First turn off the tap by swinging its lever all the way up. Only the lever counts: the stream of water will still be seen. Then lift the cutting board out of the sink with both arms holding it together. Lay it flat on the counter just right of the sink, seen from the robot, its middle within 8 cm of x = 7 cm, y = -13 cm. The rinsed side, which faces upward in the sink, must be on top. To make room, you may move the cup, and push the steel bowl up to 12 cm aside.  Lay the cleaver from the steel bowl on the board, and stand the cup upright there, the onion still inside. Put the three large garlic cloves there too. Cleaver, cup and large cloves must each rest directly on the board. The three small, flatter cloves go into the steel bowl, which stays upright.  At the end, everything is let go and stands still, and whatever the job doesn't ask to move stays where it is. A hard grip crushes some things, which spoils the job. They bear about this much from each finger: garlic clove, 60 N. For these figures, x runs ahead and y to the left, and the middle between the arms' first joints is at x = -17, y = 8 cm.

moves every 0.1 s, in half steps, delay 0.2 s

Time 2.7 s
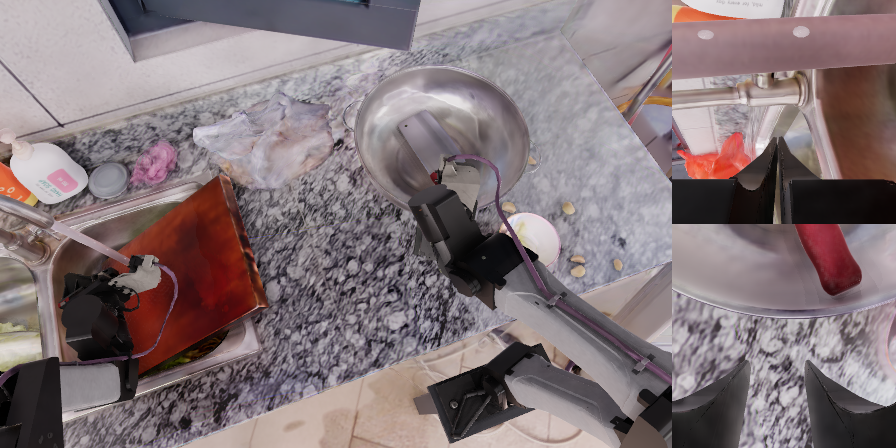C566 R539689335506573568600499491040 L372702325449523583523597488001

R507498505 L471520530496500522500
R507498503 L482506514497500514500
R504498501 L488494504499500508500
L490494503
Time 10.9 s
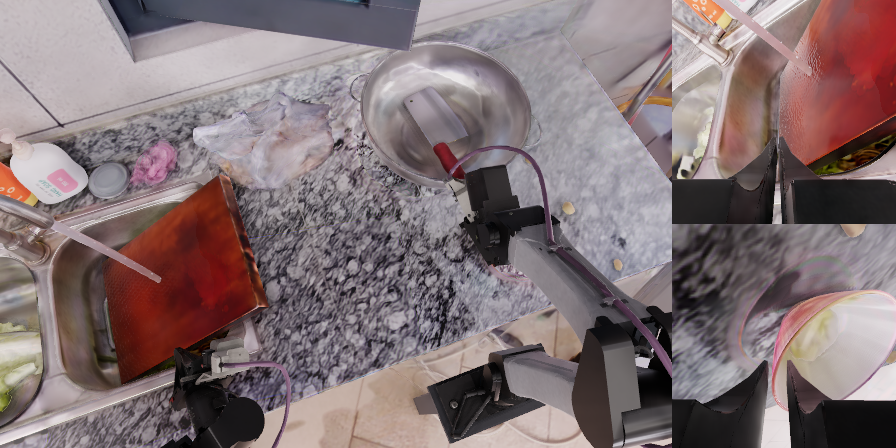C566 R574702331531589535583457536009 L429690286455516588575560528001

hold
hold
R504480500
R506460502
R535452531504490500496
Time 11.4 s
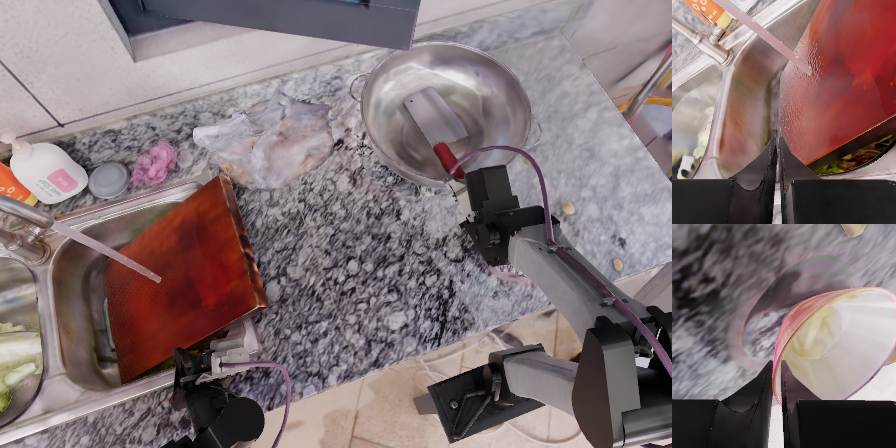C566 R574702330531589534583457537005 L429691286455516588575560527001

R562448567510480502496
R571464568508470501496
R558484561503460499496
R532512540496464499496
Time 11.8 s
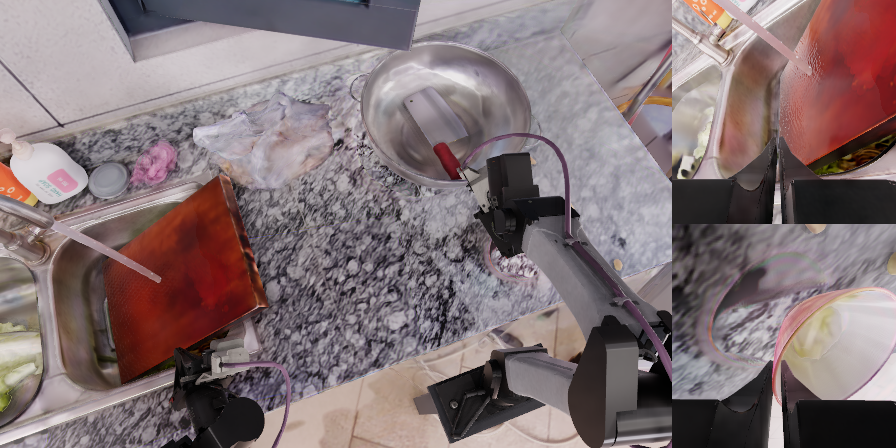C566 R581697334531588535583457536005 L429691286455516588575560527001

R513522527496474500496
R502526518497482501496
R499530508499488502496
R498526499497492501496
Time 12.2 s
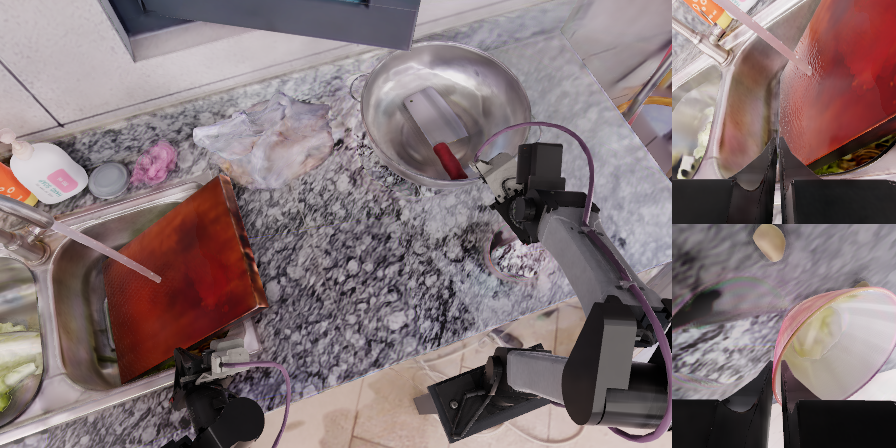C566 R587698342527588539577456546005 L429691286455516588575560527001

R498522489495494502496
R497516490495494502496
R497514490497496501496
R497514490
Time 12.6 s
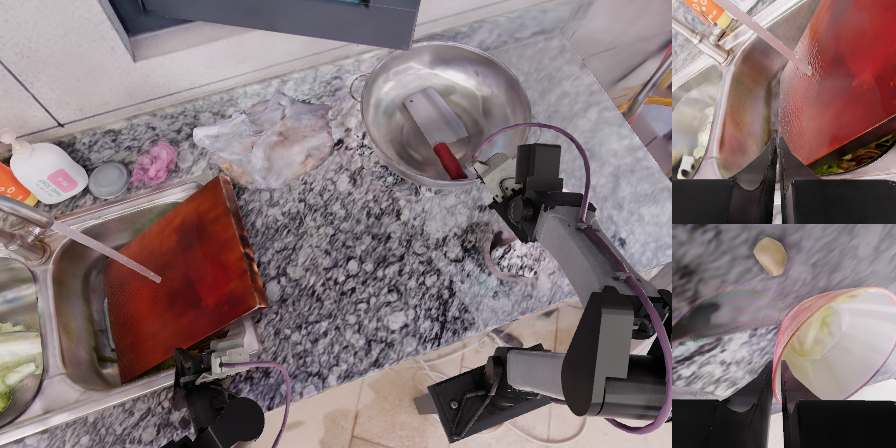C566 R587700342526588540576456547005 L429691286455516588575560527001

R499514491
R498508495
hold
hold
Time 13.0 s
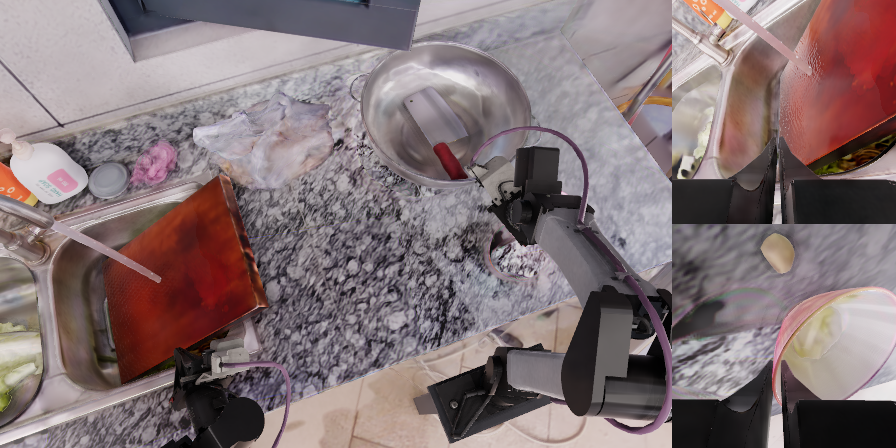C566 R587701341526588539576456548005 L429691286455516588575560527001

hold
hold
hold
hold
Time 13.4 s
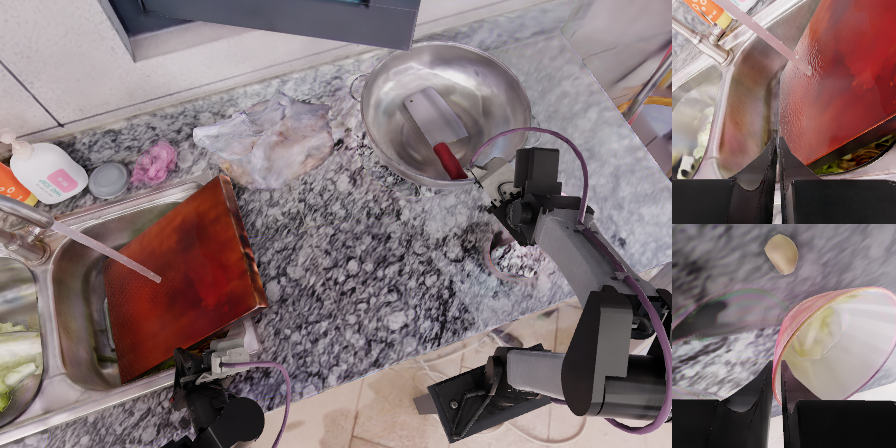C566 R587702341525588539576457549005 L429691286455516588575560527001

R500498500500500500540
R500498500500500500540
R500498500500500500536
R501496498500500500510
R491478495500500500505
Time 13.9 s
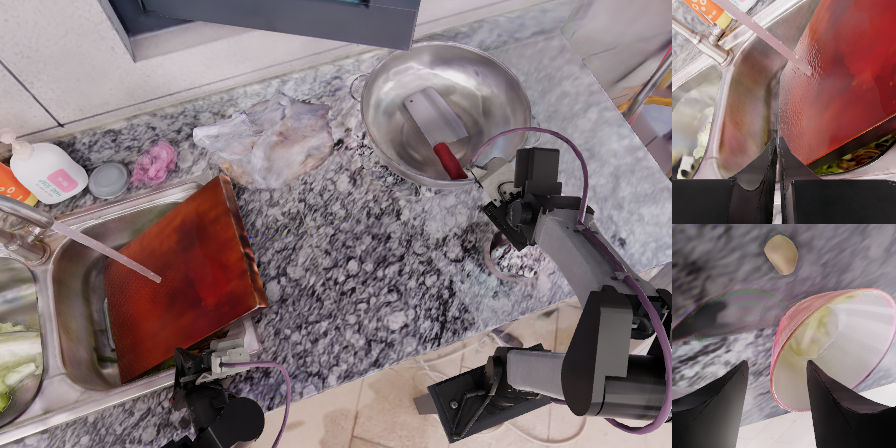C566 R587702341525588540576457549045 L429691286455516588575560527001

R482458491
R462436494506500507500
R441422508515502512500
R396434509523504530500
